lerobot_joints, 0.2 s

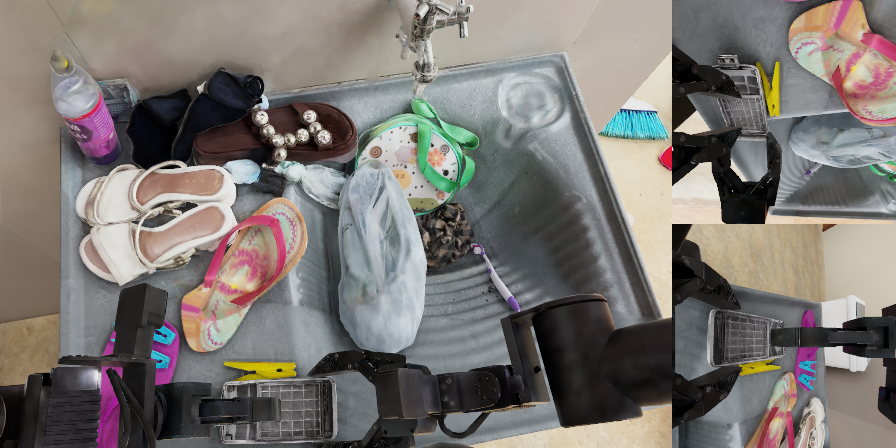R joints 110 -115 -56 -135 -38 6 -3, 189 5 27, 9 82 -57, 99 -11 0, 80. L joints 67 114 33 -141 141 13 24, 196 72 56, -7 -57 -82, -10 -81 58, 42. Camera 155 -17 769, 36 -6 -93, -18 -98 0
{"right_j1.pos": 110.3, "right_j2.pos": -115.3, "right_j3.pos": -55.8, "right_j4.pos": -134.7, "right_j5.pos": -38.2, "right_j6.pos": 6.1, "right_j7.pos": -3.0, "right_grip.pos": 77, "left_j1.pos": 67.2, "left_j2.pos": 114.2, "left_j3.pos": 32.7, "left_j4.pos": -141.4, "left_j5.pos": 140.8, "left_j6.pos": 13.4, "left_j7.pos": 24.1, "left_grip.pos": 40}

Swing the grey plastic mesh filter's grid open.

{"right_j1.pos": 110.3, "right_j2.pos": -115.3, "right_j3.pos": -55.8, "right_j4.pos": -134.7, "right_j5.pos": -38.2, "right_j6.pos": 6.1, "right_j7.pos": -3.0, "right_grip.pos": 64, "left_j1.pos": 68.1, "left_j2.pos": 114.7, "left_j3.pos": 32.6, "left_j4.pos": -140.7, "left_j5.pos": 140.1, "left_j6.pos": 13.1, "left_j7.pos": 23.4, "left_grip.pos": 40}
